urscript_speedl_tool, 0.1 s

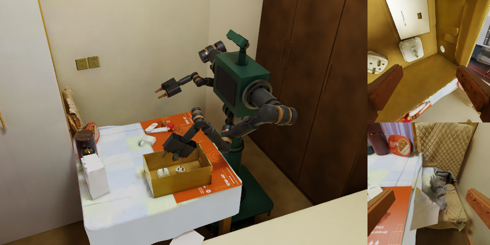R -172 1118 1973, -89 36 -29, -32 -1 95, 72. L -75 1116 1311, -54 84 11, -84 -52 -14, 54. Camera 1270, 0 56 83, 100 0 0

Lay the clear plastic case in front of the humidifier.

speedl(in_tool([0.000, 0.000, 0.000, 0.00, 0.00, 0.00]), a=5) # right
rq_move(0) # right
speedl(in_tool([-0.030, 0.092, 0.006, 0.00, -0.71, 0.33]), a=5) # left
rq_move(64) # left
